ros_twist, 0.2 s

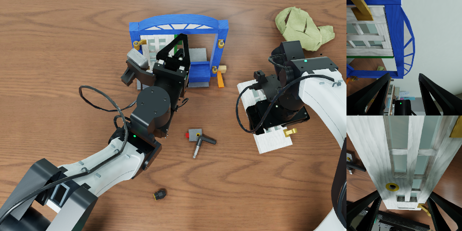R 313 -197 73, -7 8 -99, 30 -95 -10, 82. L 422 19 250, 95 -30 1, -1 -1 100, 56. Camera 34 36 901, 34 0 -94, 0 -100 0

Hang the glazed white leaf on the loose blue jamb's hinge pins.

right_twist: {linear: {x: -0.088, y: 0.051, z: 0.103}, angular: {x: 0.51, y: -0.46, z: 0.11}}
right_gripper: {position: 0.041}
left_twist: {linear: {x: 0.000, y: 0.000, z: 0.000}, angular: {x: 0.00, y: 0.00, z: 0.00}}
left_gripper: {position: 0.056}
